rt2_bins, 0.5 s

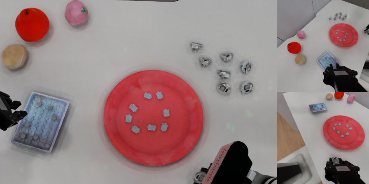R 195 -101 44, 22 36 -91, 87 -50 1, 31. L 311 284 150, 23 -29 -93, -80 -59 -1, 19. Camera 109 38 780, 36 1 -93, 2 -100 0

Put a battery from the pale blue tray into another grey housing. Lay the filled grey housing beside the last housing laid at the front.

0 127 127 115 128 128 127 179 126 136 115 127 128 136 174
